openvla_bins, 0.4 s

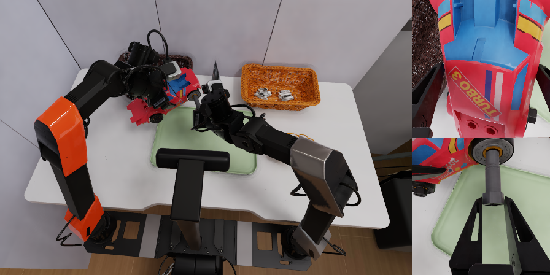R -17 -83 736, -41 -36 84, 91 -16 38, 20. L -126 -143 765, 35 -4 94, 47 87 -14, 90. Camera 799, 1 -49 -87

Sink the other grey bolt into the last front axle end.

125 128 131 128 128 128 16 129 128 128 127 130 129 136
